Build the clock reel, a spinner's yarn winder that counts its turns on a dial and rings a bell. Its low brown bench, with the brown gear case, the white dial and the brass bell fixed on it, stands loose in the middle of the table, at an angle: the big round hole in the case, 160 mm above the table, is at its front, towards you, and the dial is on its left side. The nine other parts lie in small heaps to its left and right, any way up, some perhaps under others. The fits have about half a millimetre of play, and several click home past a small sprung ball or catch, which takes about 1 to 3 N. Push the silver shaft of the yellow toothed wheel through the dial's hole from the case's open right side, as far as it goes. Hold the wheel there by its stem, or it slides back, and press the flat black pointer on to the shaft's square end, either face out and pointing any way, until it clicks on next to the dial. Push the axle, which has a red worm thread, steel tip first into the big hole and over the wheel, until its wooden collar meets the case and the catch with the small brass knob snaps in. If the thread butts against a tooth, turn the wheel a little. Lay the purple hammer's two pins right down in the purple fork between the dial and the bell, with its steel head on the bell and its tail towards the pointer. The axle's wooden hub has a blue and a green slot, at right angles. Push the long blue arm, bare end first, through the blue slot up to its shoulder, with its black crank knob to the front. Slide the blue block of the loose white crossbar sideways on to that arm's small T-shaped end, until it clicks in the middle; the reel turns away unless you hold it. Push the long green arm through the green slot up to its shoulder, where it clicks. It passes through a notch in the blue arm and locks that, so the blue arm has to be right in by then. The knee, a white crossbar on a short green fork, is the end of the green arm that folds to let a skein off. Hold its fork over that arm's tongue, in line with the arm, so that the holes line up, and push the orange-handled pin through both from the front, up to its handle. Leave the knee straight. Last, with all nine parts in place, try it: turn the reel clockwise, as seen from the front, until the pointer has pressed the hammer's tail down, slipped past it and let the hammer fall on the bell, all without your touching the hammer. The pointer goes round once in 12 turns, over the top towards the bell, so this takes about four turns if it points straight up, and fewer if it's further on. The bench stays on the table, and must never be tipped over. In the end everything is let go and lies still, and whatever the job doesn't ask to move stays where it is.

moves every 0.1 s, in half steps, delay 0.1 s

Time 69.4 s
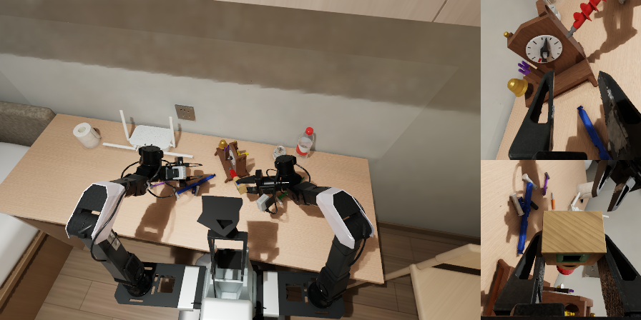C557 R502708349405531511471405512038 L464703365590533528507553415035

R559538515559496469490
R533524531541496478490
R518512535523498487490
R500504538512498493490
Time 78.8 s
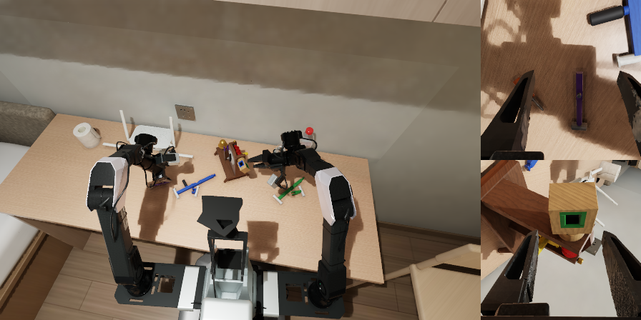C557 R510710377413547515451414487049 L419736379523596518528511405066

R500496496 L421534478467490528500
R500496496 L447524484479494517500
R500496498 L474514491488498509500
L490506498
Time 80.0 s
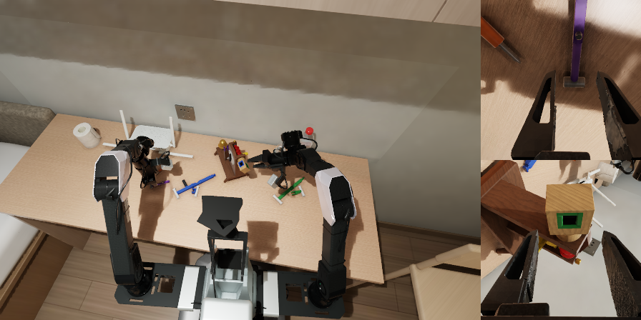C557 R510709376413546514452413486049 L408746375507600502529500404033

L504532500
L504526500
L504520500
L502514500
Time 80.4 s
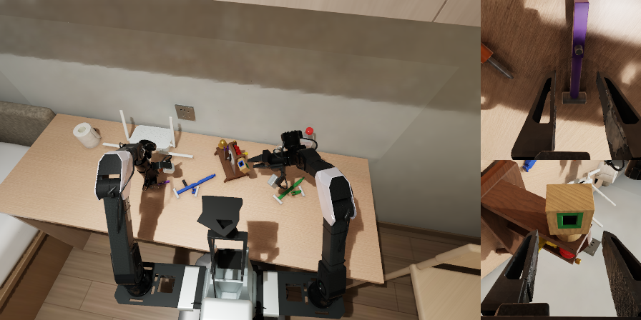C557 R510709376413546514452413486049 L408750375507600501529499404033

L498510500500498500500
L498506500
hold
hold
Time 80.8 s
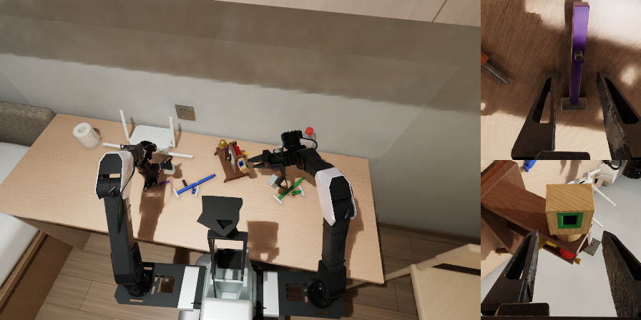C557 R510709376413546514452413486049 L408752375507600501529499404033

hold
L502502502502500500468
L500502502502500500468
L500500500500500500483
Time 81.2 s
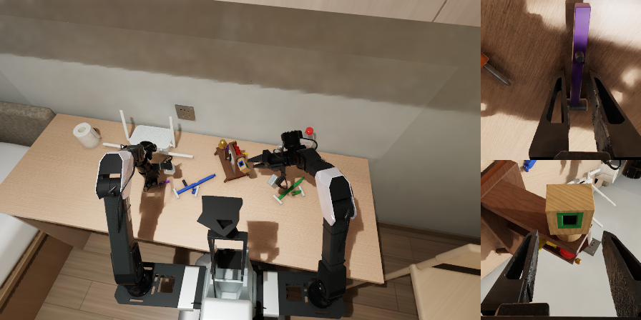C557 R510709376413546514452413486049 L408752375507600502529500404008

L500498500500500500494
L500498500500500500494
L500500500500500500494
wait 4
L500488500
L500478500
L510458508506504496494
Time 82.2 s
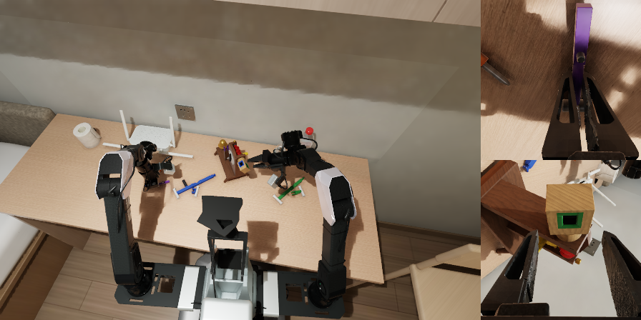C557 R510709376413546514452413486049 L408752375507600501529499404007

L521440513512506491494
L546438536527514481494
L569446555539524472494
L584464578547528470494
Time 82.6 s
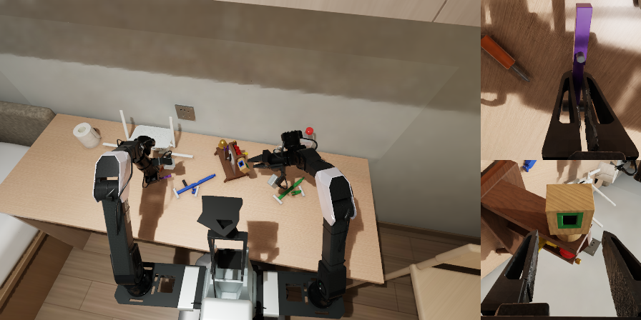C557 R510709376413546514452413486049 L415742381519597514522510403007

L590478592551530472494
L595484600553532474494
L597488600551532474494
L602484591553534474494
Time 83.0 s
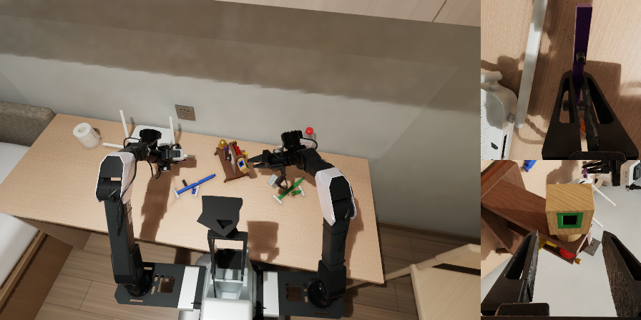C557 R510709376413546514452413486049 L433736401543580542507543410008

L608480583555536473494
L617468567559542475494
L621462555561544475494
L624454530565546475494
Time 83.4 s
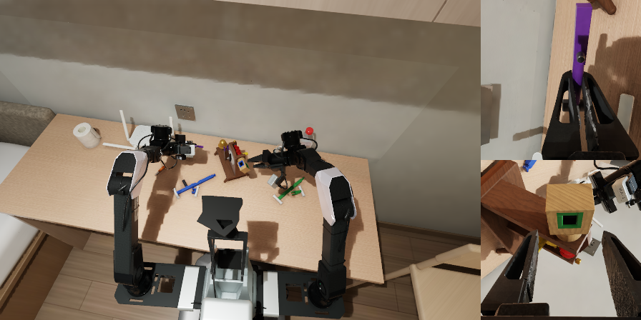C557 R510709376413546514452413486049 L455727416569548554497577436008

L623450512571548477494
L614454487569548479494
L605464469565546481494
L575486469547534486494
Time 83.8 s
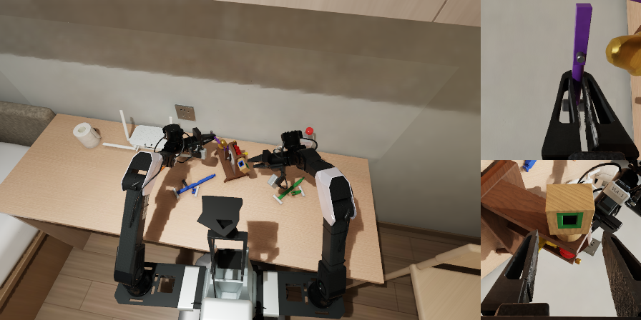C557 R510709376413546514452413486049 L477714415590510542498598483008

L551508472532522491494
L525518485516512497494
L510520494506504500494
L504512498
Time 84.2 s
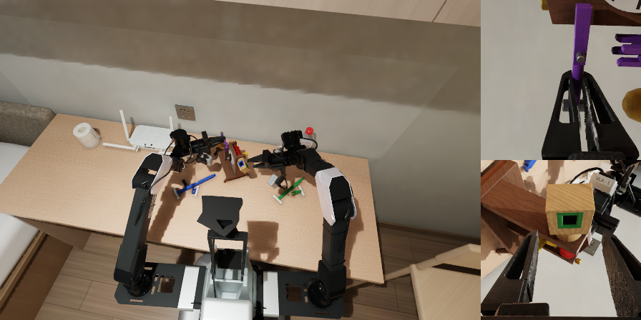C557 R510709376413546514452413486049 L483715412594500533500600497008

L502506498
hold
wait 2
L502506498
L502512496502502500494
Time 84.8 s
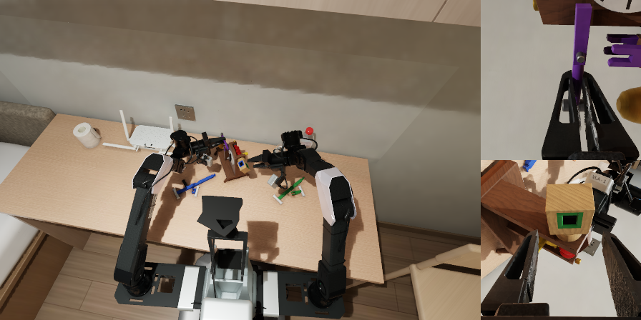C557 R510709376413546514452413486049 L483715412594500533501600498008

L502514496
L502516496502502502494
L502510496
L502504498
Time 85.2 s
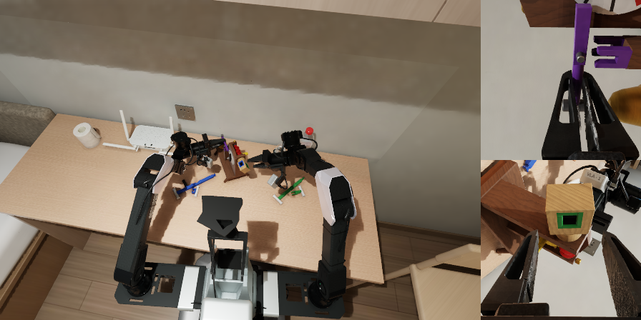C557 R510709376413546514452413486049 L483718412594500533500600499008

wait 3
L500500498
L498500500502498498494
L498504500
L500512500
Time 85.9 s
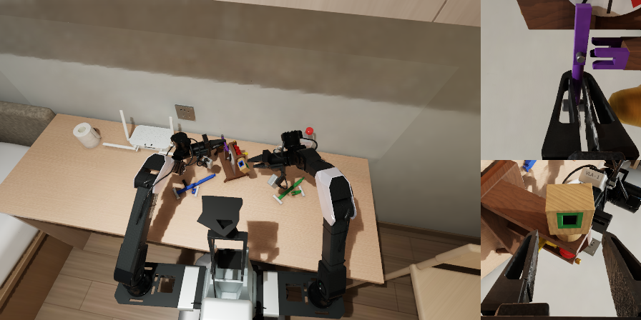C557 R510709376413546514452413486049 L483718411594499533501600501008

L500516502
L500516502
L498516502
L500518500
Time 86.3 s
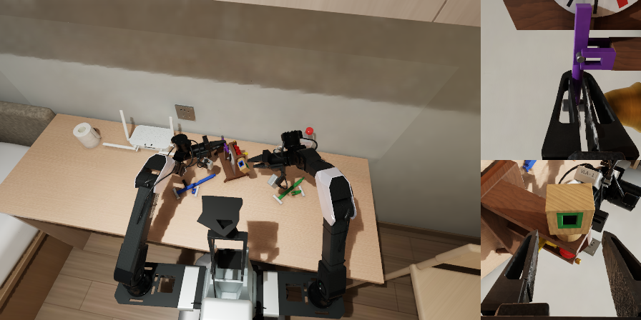C557 R510709376413546514452413486049 L484720411594499533501600502008

L500520500
L500520498
L500516498
L500510498
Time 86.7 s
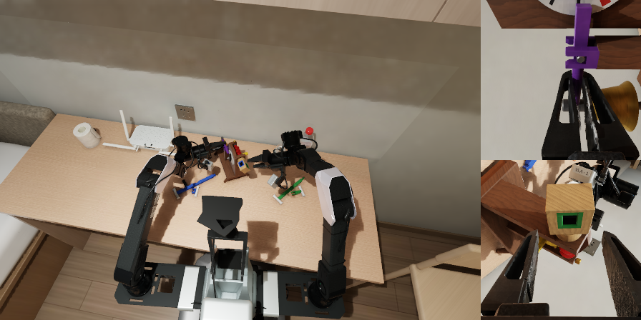C557 R510709376413546514452413486049 L483722412594499534501600501008

L500508498
L500508498
L500508498
L500508498
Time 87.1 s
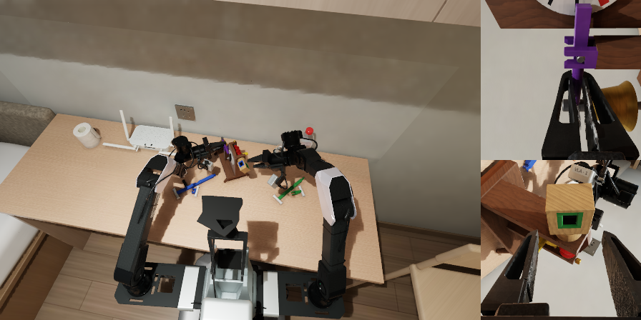C557 R510709376413546514452413486049 L483722412594498534501600502008

L500500500500500500494
L500500500
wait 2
L500500500500500500514
L500500500500500500513
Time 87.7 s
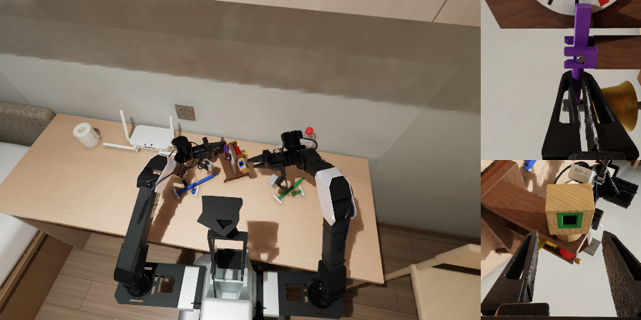C557 R510709376413546514452413486049 L483722411594498534501600502010

L500500500500500500509
L500496502
L500494502
L500496502
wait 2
R512490501496506500500 L492498498500500500540
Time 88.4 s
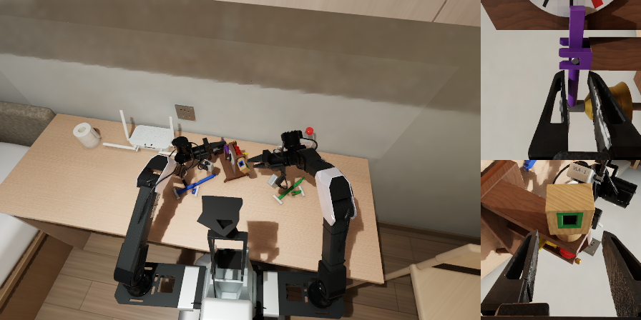C557 R510709376413546514452413486049 L483723411594499534501600501019

R522482503494510502500 L486498495500500500540
R540462506490520502500 L472498491494498498538
R552452504488528503500 L457496490490498496519
R546456502492524502500 L452492494470494493508
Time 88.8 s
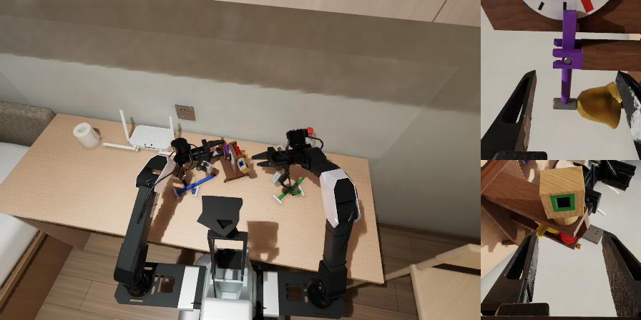C557 R515705377413546520453412496049 L481724409594500533502600497067

R534468498494518502500 L454492498449490488500
R516488499496510500500 L460488500431488483500
R508502500 L464490504417484480500
R502506500 L466490502413482478500
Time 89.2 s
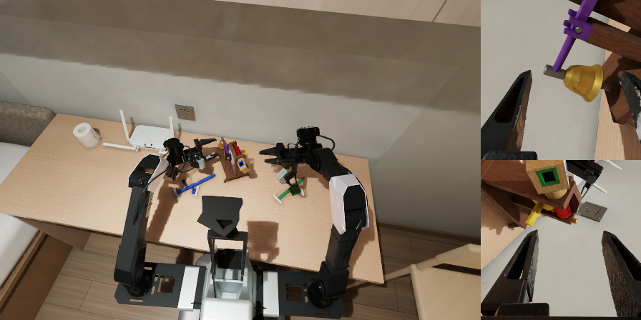C557 R520699377415545527454411503049 L473725409592507538515584449071

R502504502 L466490498415480478500
L466492494417476478500
L464492492417474476500
L465494486417474474500
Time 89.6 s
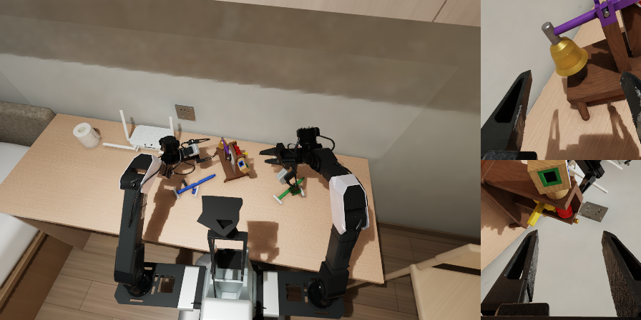C557 R521699377415545527454411504049 L468726408588517544534540415071

L463496486417472474500
L463498480419468476500
L461498478421466476500
L463496472421464476500
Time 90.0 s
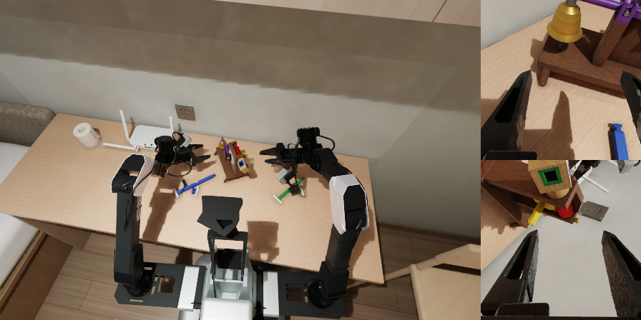C557 R521699377415546527454412504049 L461728404582531547556469423071

L463498470421460476500
L462498466423458475500
L462498462425458473500
L462500458425454475500
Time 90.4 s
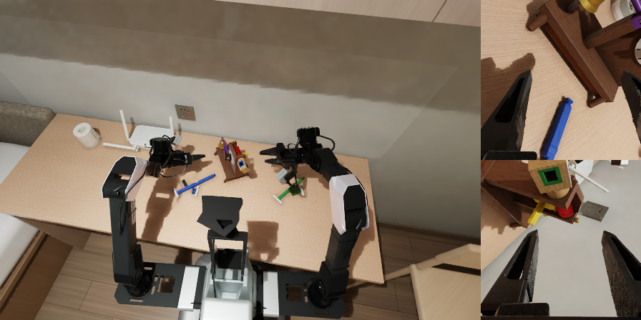C557 R521699377415546527454412504049 L455730397576545547561425474071

L462502456425452477500
L464500450427450477500
L462498450429448479500
L461500446431446479500
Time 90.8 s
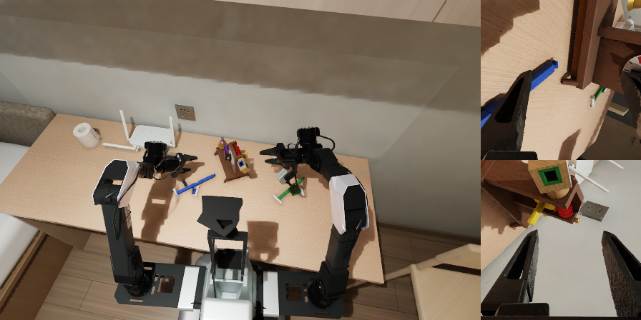C557 R521699377415546527454412504049 L448732387568559543544420541071

L463500444431442481500
L463508444433440485500
L462510448435438487500
L460520454435434489500
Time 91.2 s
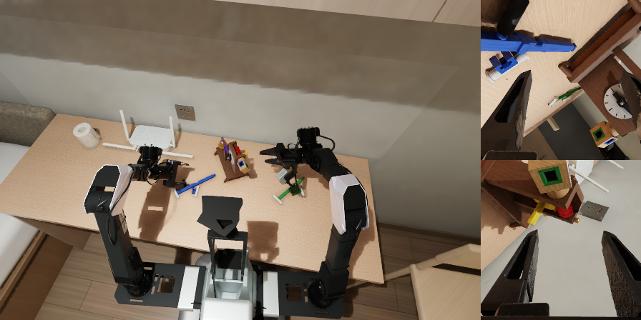C557 R521699377415546527454412504049 L442734378559571538511446583071

L458528458438432493500
L460530460444436497500
L462528462450440496500
L473518473466458500500
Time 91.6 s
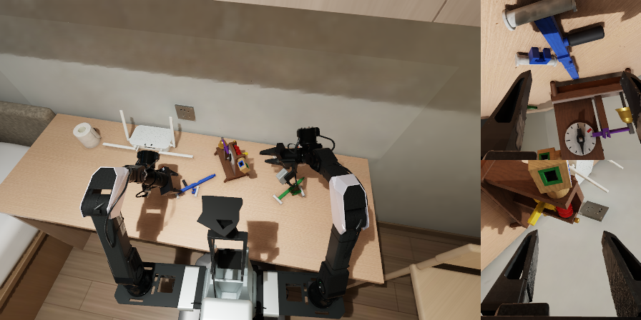C557 R521699377415546527454412504049 L434740369546584529460491591071

L481512481478472501500
L490504490490486500500
L494500496
L496500498
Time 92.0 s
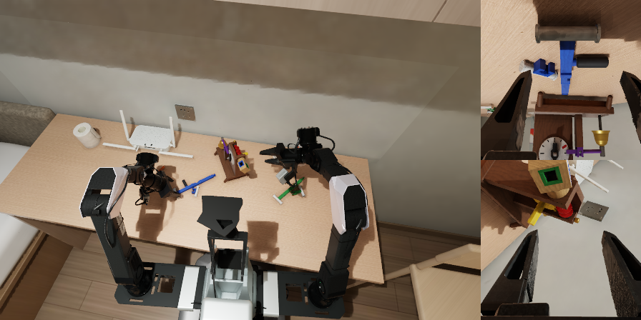C557 R521699377415546527454412504049 L432742367543587526450499586071

hold
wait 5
L512516499498500500465
L524534501498502500465
L528540501498504500479
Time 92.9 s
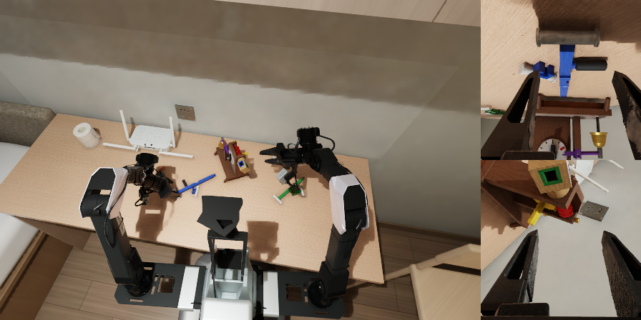C557 R521699377415546527454412504049 L433743367542587526449499586041

L526542499
L520534501
L516528503
L508520504
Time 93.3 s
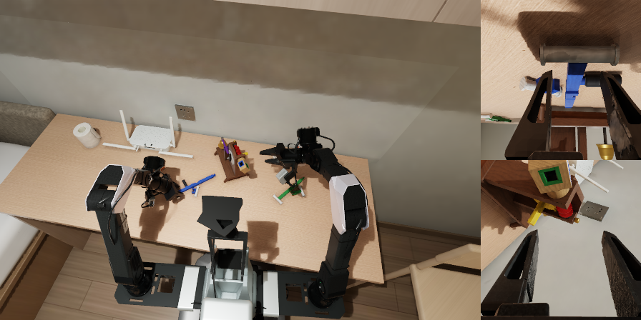C557 R521699377415546527454412504049 L436749367542587525449499586038

L504514502498498500500
L502508502
L502506502
L502504502
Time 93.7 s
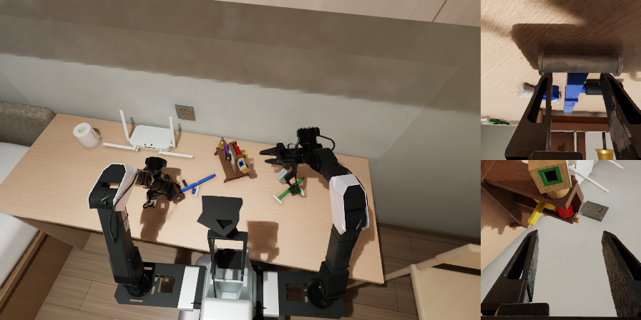C557 R521699377415546527454412504049 L436751368542587525449500586038

L504504500
L504502500
L502502500
hold
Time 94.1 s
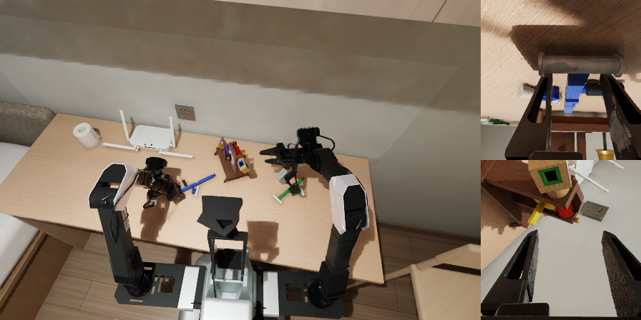C557 R521699377415546527454412504049 L437751368542587525449500586038

hold
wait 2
L500500500500500500463
L500500500500500500463
L500500500500500500478
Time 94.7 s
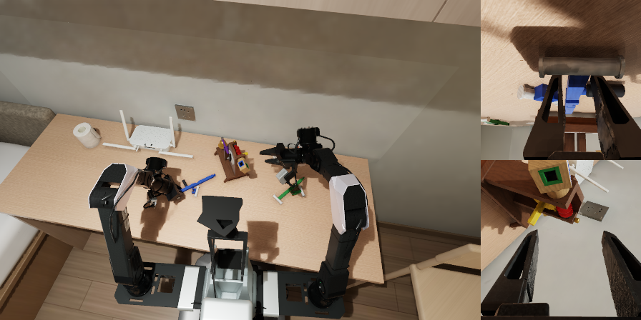C557 R521699377415546527454412504049 L437751368542588525449500586013

L500500500500500500489
L500500500500500500489
L500500500500500500489
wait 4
L500490500
L500480502
L500460502
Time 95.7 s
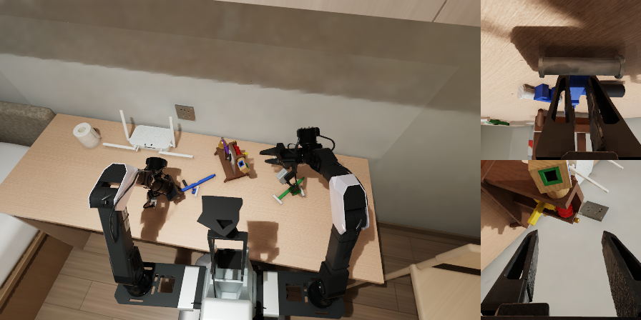C557 R521699377415546527454412504049 L437751368541588524449501586013

L500442502
L502444504
L502454504
L500474500
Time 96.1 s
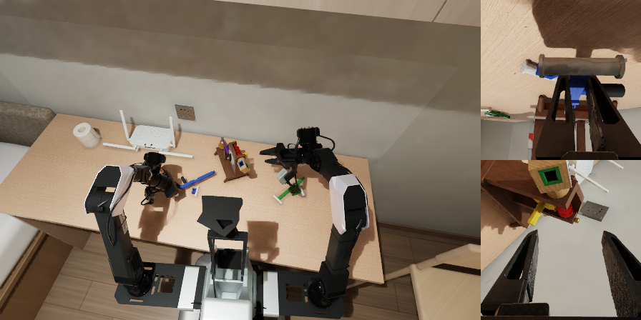C557 R521699377415546527454412504049 L437742368541588524449501586013

L500486500
L500494500
L500494500
L500494500
L500494500
